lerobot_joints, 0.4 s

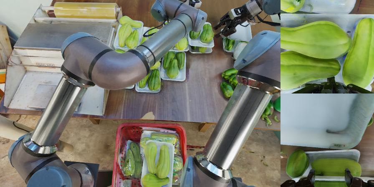R joints 67 -36 47 -85 -57 -116, 816 -341 94, 1 60 -80, -100 2 0, 61. L joints 55 -30 36 -112 -100 53, 805 -162 108, 12 -31 -94, 99 3 11, 0. Camera 74 2 752, 44 8 -89, 9 -100 -5
{"right_j1.pos": 67.2, "right_j2.pos": -35.6, "right_j3.pos": 46.6, "right_j4.pos": -85.5, "right_j5.pos": -56.6, "right_j6.pos": -115.8, "right_grip.pos": 69, "left_j1.pos": 54.6, "left_j2.pos": -29.8, "left_j3.pos": 36.3, "left_j4.pos": -112.4, "left_j5.pos": -100.1, "left_j6.pos": 53.2, "left_grip.pos": 0}

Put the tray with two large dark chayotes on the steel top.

{"right_j1.pos": 67.3, "right_j2.pos": -35.1, "right_j3.pos": 47.1, "right_j4.pos": -86.2, "right_j5.pos": -56.6, "right_j6.pos": -115.8, "right_grip.pos": 69, "left_j1.pos": 54.5, "left_j2.pos": -29.7, "left_j3.pos": 36.9, "left_j4.pos": -113.2, "left_j5.pos": -100.0, "left_j6.pos": 53.1, "left_grip.pos": 0}
